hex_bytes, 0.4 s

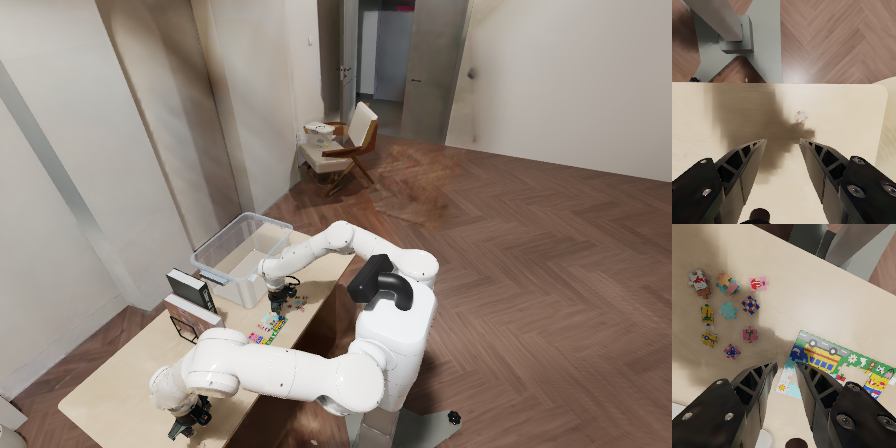R -240 1135 863, 0 100 0, -9 0 -100, 27. L -427 1097 404, 0 100 0, -45 0 -89, 39. Camera 1169, 0 61 79, 100 0 0

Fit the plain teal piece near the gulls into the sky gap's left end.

97168A8067D87EC4B5AB580080080080080080089A
